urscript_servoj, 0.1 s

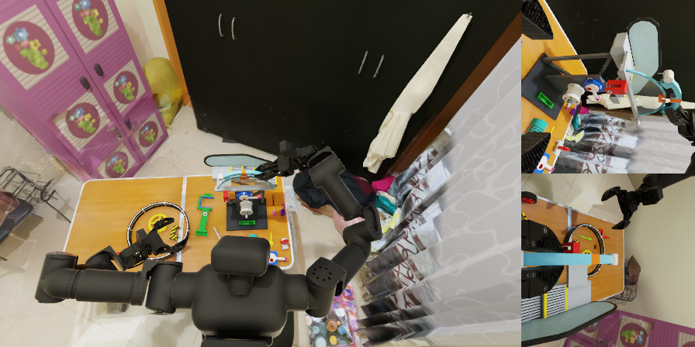R joints -64 -43 45 -97 -39 38 69, 490 -37 480, -6 86 -50, 100 7 0, 15. L joints -5 104 -72 -115 52 -54 -6, 301 282 325, 63 -73 -28, -76 -65 -1, 105. Camera -142 -42 1521, 52 -1 -85, 2 -100 2
servoj([-1.1121, -0.7513, 0.7853, -1.6946, -0.6762, 0.6614, 1.2052]) # right
rq_move(218) # right
servoj([-0.0864, 1.8219, -1.2653, -2.0119, 0.9140, -0.9450, -0.1121]) # left
rq_move(0) # left

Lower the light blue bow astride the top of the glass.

servoj([-1.1109, -0.7509, 0.7863, -1.6936, -0.6752, 0.6608, 1.2044]) # right
rq_move(255) # right
